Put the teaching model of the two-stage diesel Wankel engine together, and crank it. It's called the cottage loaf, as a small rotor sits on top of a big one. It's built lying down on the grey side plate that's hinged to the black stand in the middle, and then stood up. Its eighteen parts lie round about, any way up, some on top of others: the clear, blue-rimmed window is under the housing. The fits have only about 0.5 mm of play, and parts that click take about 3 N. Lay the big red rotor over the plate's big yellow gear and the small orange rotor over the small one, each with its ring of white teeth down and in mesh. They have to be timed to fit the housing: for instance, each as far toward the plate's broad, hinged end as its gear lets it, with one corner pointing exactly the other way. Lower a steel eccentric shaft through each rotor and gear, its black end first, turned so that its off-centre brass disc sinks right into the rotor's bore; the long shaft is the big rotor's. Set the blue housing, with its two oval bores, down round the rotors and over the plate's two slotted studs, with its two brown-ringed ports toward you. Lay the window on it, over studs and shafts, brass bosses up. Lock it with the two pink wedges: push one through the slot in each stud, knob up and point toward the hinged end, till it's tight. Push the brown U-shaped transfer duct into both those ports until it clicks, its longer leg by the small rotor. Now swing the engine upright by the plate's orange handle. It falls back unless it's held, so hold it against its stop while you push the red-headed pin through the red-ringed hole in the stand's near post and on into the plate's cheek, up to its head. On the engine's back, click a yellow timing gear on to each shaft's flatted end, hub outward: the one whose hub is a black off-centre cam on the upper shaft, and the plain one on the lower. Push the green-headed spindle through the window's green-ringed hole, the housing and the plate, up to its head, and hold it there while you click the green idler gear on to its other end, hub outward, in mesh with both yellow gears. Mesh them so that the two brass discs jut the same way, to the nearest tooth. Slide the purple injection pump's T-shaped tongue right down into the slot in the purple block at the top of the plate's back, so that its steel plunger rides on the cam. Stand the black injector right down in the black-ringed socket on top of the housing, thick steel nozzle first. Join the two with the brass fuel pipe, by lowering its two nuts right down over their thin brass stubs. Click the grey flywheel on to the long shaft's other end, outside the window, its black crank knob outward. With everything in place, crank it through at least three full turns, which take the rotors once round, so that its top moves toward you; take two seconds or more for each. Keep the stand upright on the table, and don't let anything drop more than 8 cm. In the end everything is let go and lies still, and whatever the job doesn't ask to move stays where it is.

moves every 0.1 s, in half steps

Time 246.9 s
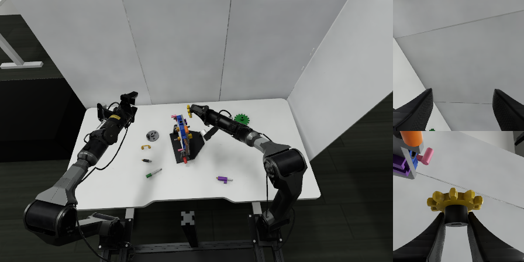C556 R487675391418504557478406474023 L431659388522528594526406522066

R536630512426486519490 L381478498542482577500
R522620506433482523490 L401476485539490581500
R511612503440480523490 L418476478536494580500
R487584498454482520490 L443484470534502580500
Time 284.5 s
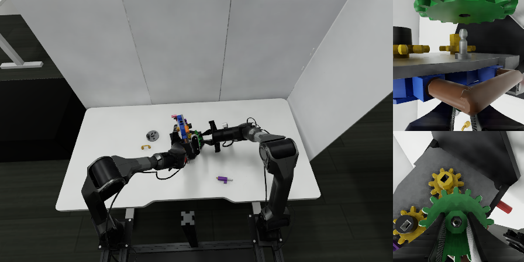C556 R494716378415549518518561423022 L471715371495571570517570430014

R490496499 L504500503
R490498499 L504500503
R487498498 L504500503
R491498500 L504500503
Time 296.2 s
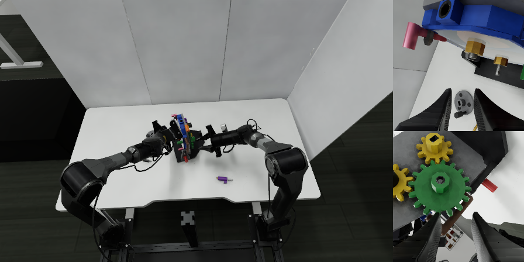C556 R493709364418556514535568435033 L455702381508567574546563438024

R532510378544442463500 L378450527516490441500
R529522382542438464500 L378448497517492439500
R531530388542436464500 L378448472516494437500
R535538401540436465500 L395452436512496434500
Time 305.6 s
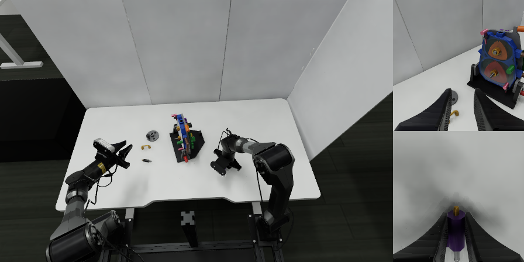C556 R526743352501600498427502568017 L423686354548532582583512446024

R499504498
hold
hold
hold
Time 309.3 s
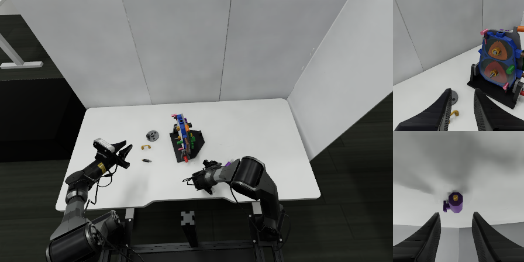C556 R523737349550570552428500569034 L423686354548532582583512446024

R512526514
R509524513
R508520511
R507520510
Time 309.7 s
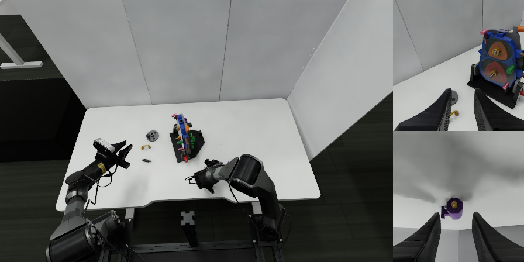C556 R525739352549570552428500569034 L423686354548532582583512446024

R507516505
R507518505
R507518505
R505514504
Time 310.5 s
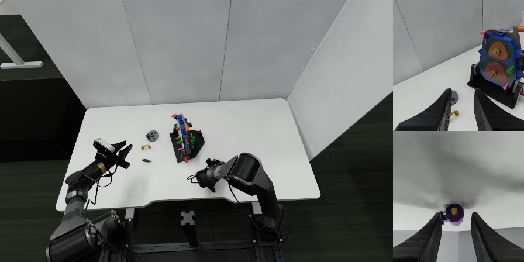C556 R526742353549570552428500569030 L423686354548532582583512446024

R499506498
R499504498
hold
hold
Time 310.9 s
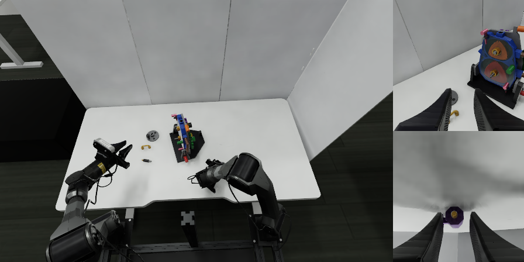C556 R526742353549571552427500568028 L423686354548532582583512446024

R502500499500500500472
R502500499500500500472
R500500500500500500484
R500500500500500500484
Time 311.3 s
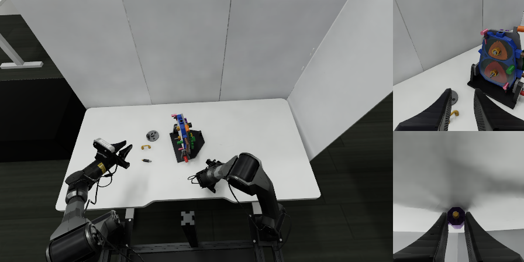C556 R526742353549571552427500568017 L423686354548532582583512446024

R500500500500500500484
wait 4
R502478499502504504490
R503456496502508508490
R505440493508522523490
R511434487513536532490
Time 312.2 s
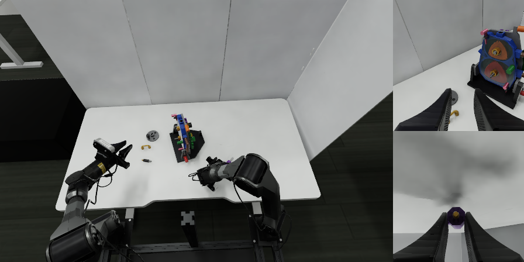C556 R526737353545573550431492572017 L423686354548532582583512446024

R507442487517548543490
R499450489519554551490
R486452499521556557490
R473452508523556560490
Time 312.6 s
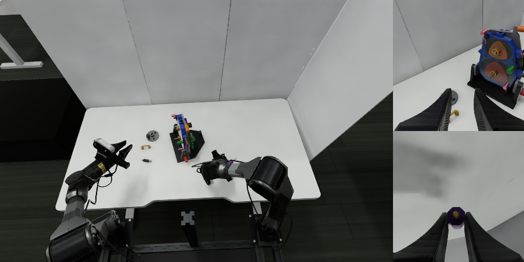C556 R526729351539580546460470586017 L423686354548532582583512446024

R456446519523556565490
R444440526524554566490
R437430534524552569490
R434426538524552569490
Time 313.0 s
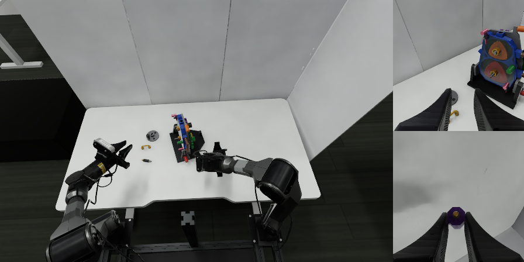C556 R518721355525584547500451587017 L423686354548532582583512446024

R431418544522550570490
R428412548522550570490
R428406552520548571490
R425400554518548572490
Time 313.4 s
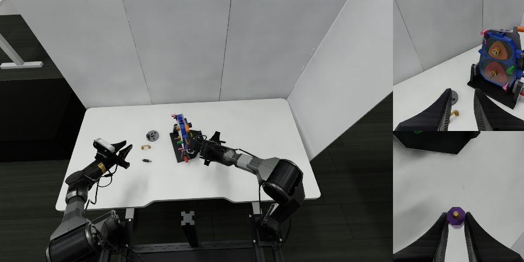C556 R508709363510585552542449575017 L423686354548532582583512446024

R425394559517548575490
R424392561517548575490
R424396566515546574490
R423400569512544573490
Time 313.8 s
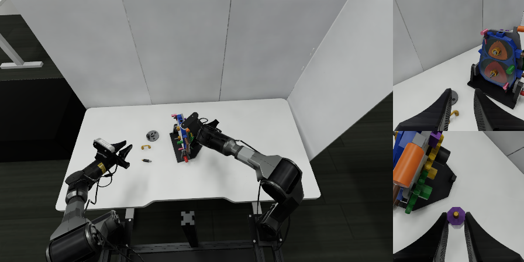C556 R496693374493580560577466554017 L423686354548532582583512446024

R428416568508540566490
R432428564505536561490
R440452557504532554490
R444470555502528551490
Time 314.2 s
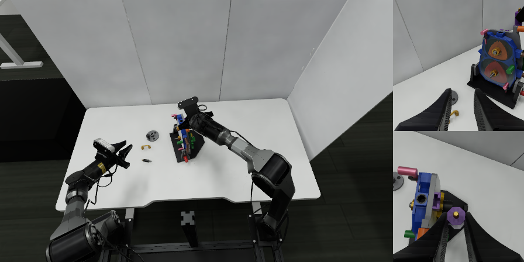C556 R486684384483574565594491534017 L423686354548532582583512446024

R461482537503518535490
R475484520502508521490
R481484508502502512490
R484482504503498510490
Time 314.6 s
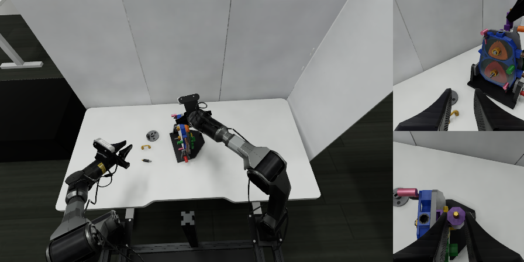C556 R485685388482573566596499528017 L423686354548532582583512446024

R483482502505498509490
R483482502504498507490
R485484501504498507490
R488488499
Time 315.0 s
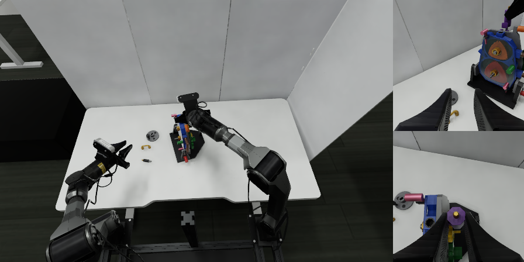C556 R483683389479571567596502528017 L423686354548532582583512446024

R497496499
hold
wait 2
R504502498501502502490
R505504497
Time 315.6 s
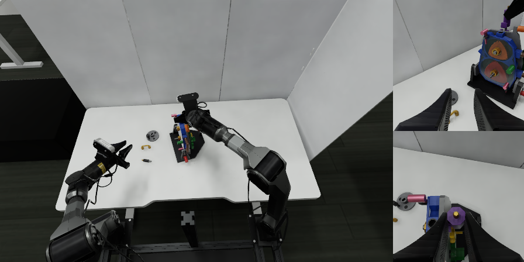C556 R482683388478571567596504528017 L423686354548532582583512446024

R505506497
R506506499
R504502500
R504500500
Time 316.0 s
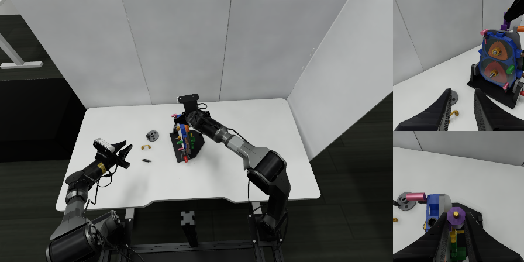C556 R482684388478571567596505527017 L423686354548532582583512446024

R506498499
R506498499
R506498499
R506498499
R504498500
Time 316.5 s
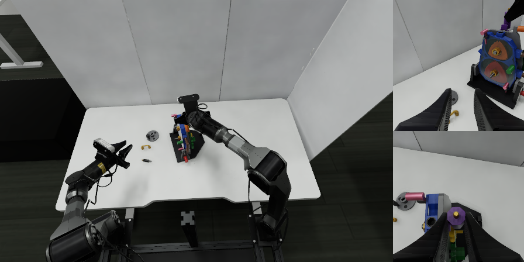C556 R483684388478571567596504527017 L423686354548532582583512446024

hold
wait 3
R500502500
R501506502
R499508503
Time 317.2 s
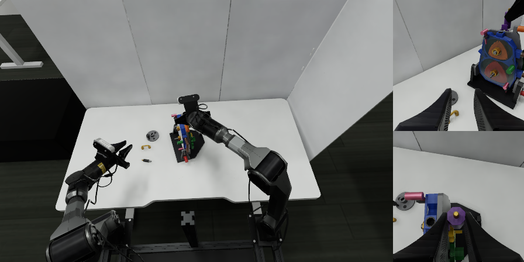C556 R483684388478570567596504528017 L423686354548532582583512446024

R498510501
R498512501
R498518501
R500518500
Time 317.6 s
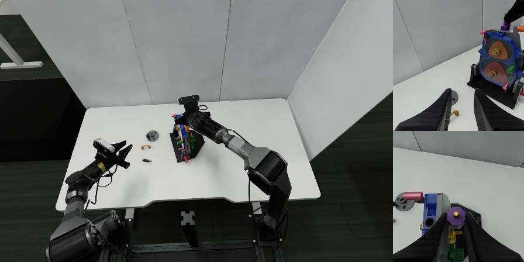C556 R483686388478570568596504528017 L423686354548532582583512446024

R500522500
R500522500
R500522500
R500516500
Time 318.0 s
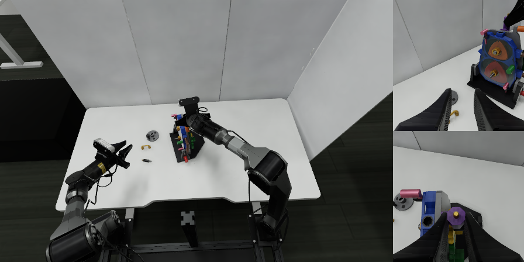C556 R483688388478570568596504528017 L423686354548532582583512446024

R500512500
R500510500
R500510500
R500510500
R500510500
R500510500
R500508500
R497508499
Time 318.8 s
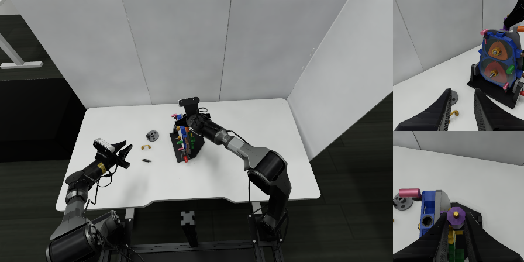C556 R483688388478570568596504528017 L423686354548532582583512446024

R500506500
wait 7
R502500499
R503500501500500500514
R500500500500500500512
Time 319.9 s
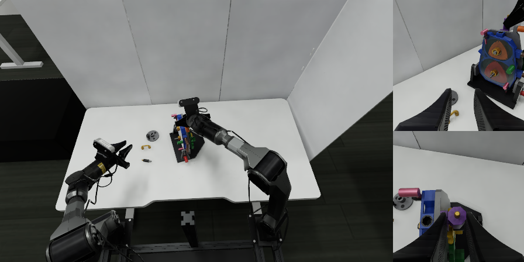C556 R483689388478570568596504528024 L423686354548532582583512446024

R500500500500500500508
R500494500
R500494500
R500494500
R508478485501498502500 L481494519507494510500
R515462469504496503500 L465488540515488519500
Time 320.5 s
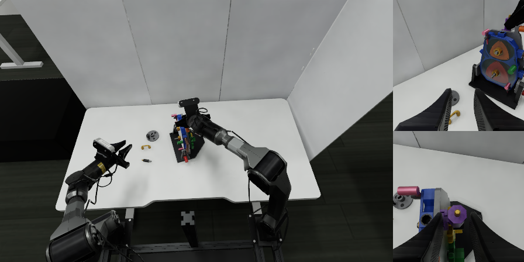C556 R483689388478570568596504528028 L422685355546531583584515448024

R532442451510484506500 L438484563520480533500
R546428441515472508500 L424478578520476541500
R554430432528458514500 L409486588516470551500
R560438427539452518500 L401496590511468558500
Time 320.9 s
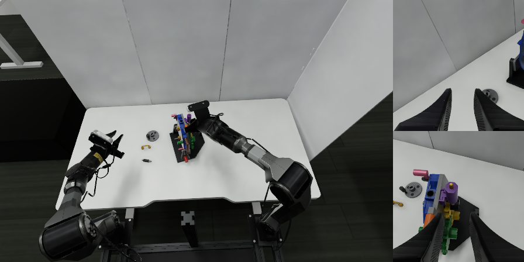C556 R491680377463564568590506543028 L410684367527531591584539462024

R556462415544452519500 L396516586498468564500
R547478406549456519500 L396530581487468568500
R548500420548472513500 L406552566471474568505
R553516438548488508500 L419568553460478565505
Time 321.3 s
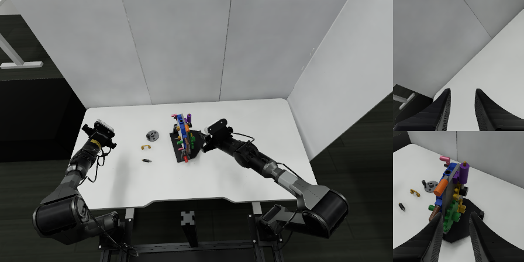C556 R499680363444547568578502563028 L395689378501541591571564470026

R559524462541502501500 L447590533444492557500
R562528476536510494500 L472604520434502551500
R544510492525510496500 L499602503434512538500
R526494502515508499500 L513574495447518524500
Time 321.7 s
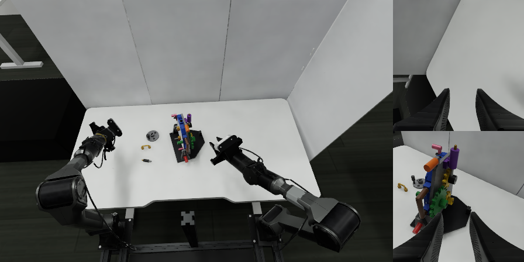C556 R509687357446536576579489561028 L389707381482570570549568445028

R508482502510504501500 L534580486441528518500
R501482502508500502500 L561588478435538510500
R501484502505500502500 L580596466427550508500
R500486500 L598588454429558499500
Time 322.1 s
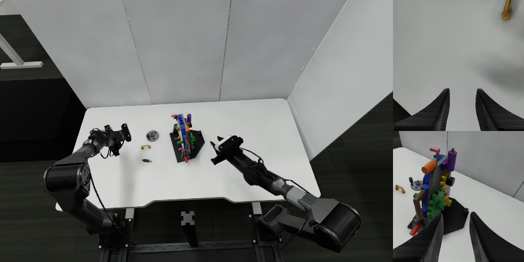C556 R509687357446534577579488560028 L396719378488588547533548419028

R500488500 L608578448432564491500
R500492500 L615560447441566484500
R501494502 L616546446447566478500
R501496502 L605530450457558475500
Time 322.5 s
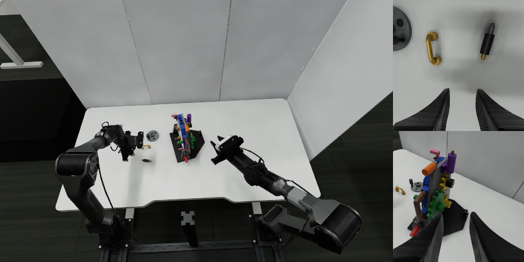C556 R509686357446533578579488560028 L416730368509599511500511401028

L593520457464552476500
L557510471478534485500
L529504487489518492500
L512500496496506497500
